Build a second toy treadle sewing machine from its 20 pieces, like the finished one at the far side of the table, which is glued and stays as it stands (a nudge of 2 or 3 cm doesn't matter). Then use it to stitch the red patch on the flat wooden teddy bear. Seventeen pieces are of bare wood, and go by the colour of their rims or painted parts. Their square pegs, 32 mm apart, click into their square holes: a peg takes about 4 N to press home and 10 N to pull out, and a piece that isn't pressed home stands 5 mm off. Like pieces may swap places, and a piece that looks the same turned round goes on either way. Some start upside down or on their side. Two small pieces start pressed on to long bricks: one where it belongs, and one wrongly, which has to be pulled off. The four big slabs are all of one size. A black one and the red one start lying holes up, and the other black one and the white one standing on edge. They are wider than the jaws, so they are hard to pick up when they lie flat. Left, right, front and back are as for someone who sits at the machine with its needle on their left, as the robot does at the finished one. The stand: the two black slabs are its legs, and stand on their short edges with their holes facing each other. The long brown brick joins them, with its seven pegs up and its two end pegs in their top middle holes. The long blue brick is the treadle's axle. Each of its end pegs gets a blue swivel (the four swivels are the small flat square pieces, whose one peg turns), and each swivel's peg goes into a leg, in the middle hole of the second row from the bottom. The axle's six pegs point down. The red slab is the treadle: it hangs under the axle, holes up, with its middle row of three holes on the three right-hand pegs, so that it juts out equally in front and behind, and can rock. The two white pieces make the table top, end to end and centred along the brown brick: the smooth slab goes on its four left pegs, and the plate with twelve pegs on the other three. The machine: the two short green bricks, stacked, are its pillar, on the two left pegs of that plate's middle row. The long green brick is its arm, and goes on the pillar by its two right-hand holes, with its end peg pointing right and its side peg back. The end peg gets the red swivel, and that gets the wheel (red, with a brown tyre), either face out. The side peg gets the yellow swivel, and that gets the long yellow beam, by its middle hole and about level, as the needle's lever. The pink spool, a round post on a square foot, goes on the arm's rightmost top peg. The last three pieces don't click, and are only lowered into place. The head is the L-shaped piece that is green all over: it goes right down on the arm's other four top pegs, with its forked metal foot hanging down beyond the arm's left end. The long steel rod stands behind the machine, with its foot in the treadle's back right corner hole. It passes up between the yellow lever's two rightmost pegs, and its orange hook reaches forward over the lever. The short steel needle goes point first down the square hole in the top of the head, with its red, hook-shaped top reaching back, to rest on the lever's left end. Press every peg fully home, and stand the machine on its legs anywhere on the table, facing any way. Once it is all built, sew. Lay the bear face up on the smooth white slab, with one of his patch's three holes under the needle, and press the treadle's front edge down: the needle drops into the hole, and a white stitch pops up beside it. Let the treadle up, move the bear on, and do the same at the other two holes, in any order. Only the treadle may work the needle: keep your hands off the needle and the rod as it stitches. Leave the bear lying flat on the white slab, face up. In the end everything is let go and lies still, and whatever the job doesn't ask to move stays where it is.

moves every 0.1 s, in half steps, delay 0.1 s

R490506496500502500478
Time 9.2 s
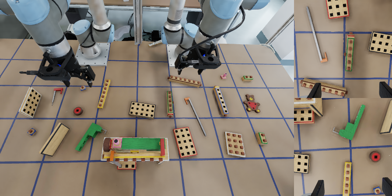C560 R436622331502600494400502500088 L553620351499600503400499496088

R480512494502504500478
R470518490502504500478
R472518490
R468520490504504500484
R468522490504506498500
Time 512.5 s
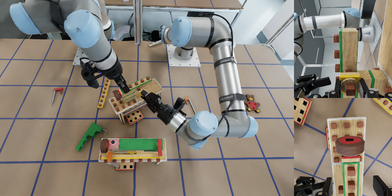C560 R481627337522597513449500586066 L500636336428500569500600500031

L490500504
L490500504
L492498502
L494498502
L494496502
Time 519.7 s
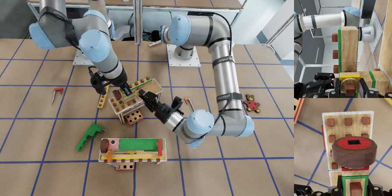C560 R485640339522597514449499586032 L498637337428500570500600500031

L496498504
L498498504
L498498504
L498498506
L498496506
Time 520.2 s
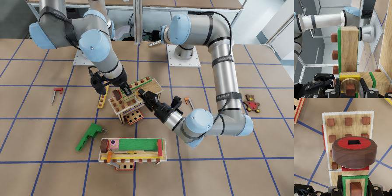C560 R485640339522597514449499586032 L498637338428500569500600500031

L496496506
L500500500
hold
hold
hold
hold
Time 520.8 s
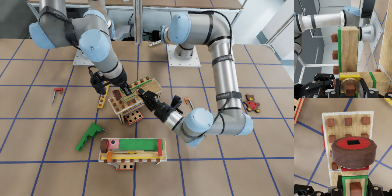C560 R484640339522597514449499586032 L497636338428501569500600499031

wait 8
L502498498
L502498496
L504498494
L504498494
L502498496
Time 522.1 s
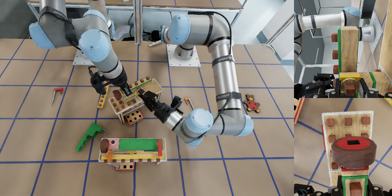C560 R485640339522597514449499586032 L498637338428501570500600499031

L502498496
hold
hold
hold
hold
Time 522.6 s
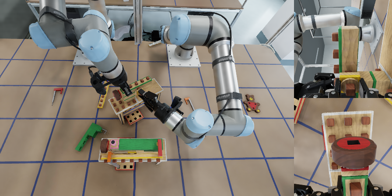C560 R485640339522597514449499586032 L498636337428500570500600500031

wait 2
L500500502
hold
L500500504
L498500504
L498498506
L498498506
L496496506
L496496506
L496496506
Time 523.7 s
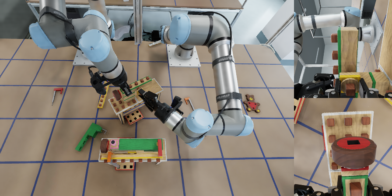C560 R484640339522597514449499586032 L498637338428500569500600500031

L494496508
L494496506
L496496504
L496496504
L500500500
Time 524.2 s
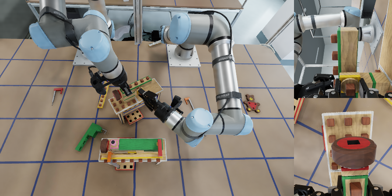C560 R484641339522597514449499586032 L498637338428500569500600500031

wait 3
L500498496
L502494492
L502494492
L502496494
L500498496
hold
hold
